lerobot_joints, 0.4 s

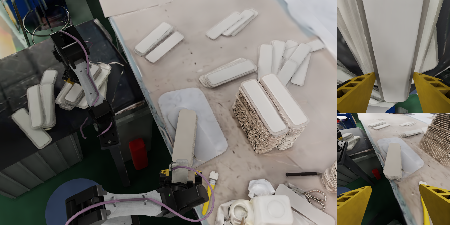R joints 0 65 30 -23 -52 -59, 236 -100 116, 33 79 -53, 94 -32 10, 94. L joints 109 111 57 -38 2 58, -92 513 -35, 4 -2 -100, 78 -63 5, 75. Camera 83 -496 1225, 13 50 -85, 97 -26 0
{"right_j1.pos": 0.3, "right_j2.pos": 65.2, "right_j3.pos": 29.6, "right_j4.pos": -22.7, "right_j5.pos": -51.6, "right_j6.pos": -58.6, "right_grip.pos": 100, "left_j1.pos": 108.9, "left_j2.pos": 111.2, "left_j3.pos": 56.9, "left_j4.pos": -37.9, "left_j5.pos": 1.9, "left_j6.pos": 57.9, "left_grip.pos": 80}

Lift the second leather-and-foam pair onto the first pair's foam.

{"right_j1.pos": 0.3, "right_j2.pos": 65.2, "right_j3.pos": 29.6, "right_j4.pos": -22.7, "right_j5.pos": -51.6, "right_j6.pos": -58.6, "right_grip.pos": 100, "left_j1.pos": 108.8, "left_j2.pos": 112.0, "left_j3.pos": 56.1, "left_j4.pos": -37.1, "left_j5.pos": 1.9, "left_j6.pos": 57.8, "left_grip.pos": 76}
